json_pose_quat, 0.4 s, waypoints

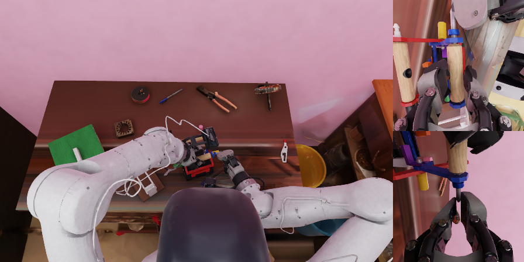R 443 -99 191, 86 43 -27, 27 7 96, 5. L 423 -14 195, 18 -50 -84, -96 -29 -3, 21. Camera 78 14 1111, 45 -2 -90, -1 -100 1
{"right": {"position": [0.443, -0.099, 0.191], "rotation": [0.304, 0.439, 0.665, 0.522], "gripper": 0.005}, "left": {"position": [0.423, -0.014, 0.195], "rotation": [0.154, 0.768, -0.577, 0.232], "gripper": 0.021}}

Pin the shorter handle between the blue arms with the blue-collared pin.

{"right": {"position": [0.440, -0.094, 0.191], "rotation": [0.303, 0.431, 0.668, 0.526], "gripper": 0.000}, "left": {"position": [0.422, -0.014, 0.194], "rotation": [0.157, 0.768, -0.577, 0.231], "gripper": 0.000}}
